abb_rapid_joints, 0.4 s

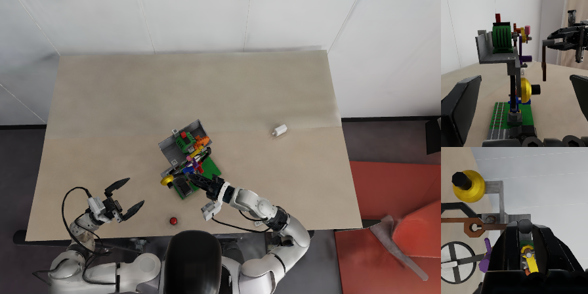R joints -47 -50 32 -29 -15 -8 21, 272 45 250, 39 92 -6, 8 3 100, 12. L joints -75 117 -122 -17 -109 -60 -66, 227 211 241, 62 -77 13, -78 -63 -1, 78. Camera 26 -43 1092, 38 1 -92, 4 -100 1
T_ROB_R: MoveAbsJ [-46.5,-50.5,31.8,-28.5,-15.4,-8.1,21.0], vmax, fine, tool0;
T_ROB_R: g_MoveTo 11.6;
T_ROB_L: MoveAbsJ [-74.8,116.8,-122.4,-16.7,-109.2,-60.1,-65.9], vmax, fine, tool0;
T_ROB_L: g_MoveTo 78.1;

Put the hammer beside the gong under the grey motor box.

T_ROB_R: MoveAbsJ [-50.5,-46.1,34.8,-23.2,-18.2,-9.4,20.1], vmax, fine, tool0;
T_ROB_R: g_MoveTo 0.0;
T_ROB_L: g_MoveTo 79.3;
